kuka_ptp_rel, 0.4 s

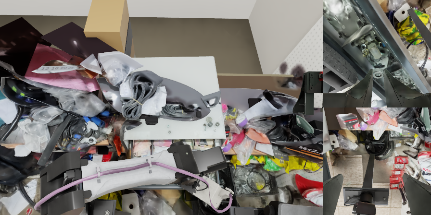R joints -10 85 111 -87 -6 -11, 273 -347 1467, 49 2 -87, 4 -100 -1, 87. L joints -72 103 79 -55 5 50, 122 -19 1241, -3 -21 -98, -85 52 -9, 15. Camera -8 46 1953, 47 2 -88, 5 -100 1

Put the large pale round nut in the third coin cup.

L: PTP_REL {A1 0.08, A2 0.27, A3 0.75, A4 -0.74, A5 -0.05, A6 0.18}
L: GRIP(29.9)
